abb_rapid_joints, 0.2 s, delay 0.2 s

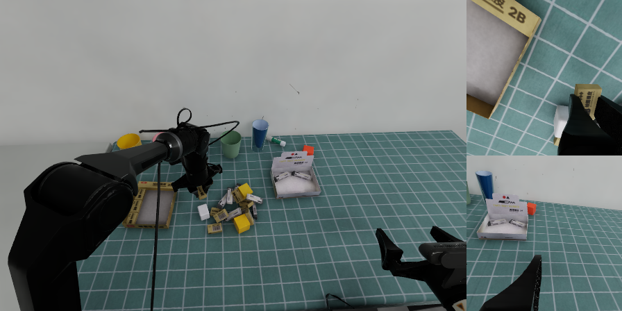R joints -5 1 0 -1 23 -7, 177 -318 177, 93 -10 -35, -5 -99 15, 100. L joints -25 119 -88 3 63 -53, 373 135 51, 0 1 -100, 45 -89 0, 20. Camera 25 49 603, 66 -3 -75, -3 -100 1
T_ROB_R: MoveAbsJ [-4.7,0.6,0.4,-1.0,22.6,-7.0], vmax, fine, tool0;
T_ROB_R: g_MoveTo 99.8;
T_ROB_L: MoveAbsJ [-24.6,119.0,-88.1,2.5,62.6,-53.1], vmax, fine, tool0;
T_ROB_L: g_MoveTo 20.4;

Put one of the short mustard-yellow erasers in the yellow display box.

T_ROB_L: MoveAbsJ [-17.5,115.2,-83.3,3.0,61.4,-32.8], vmax, fine, tool0;
T_ROB_L: g_MoveTo 15.0;
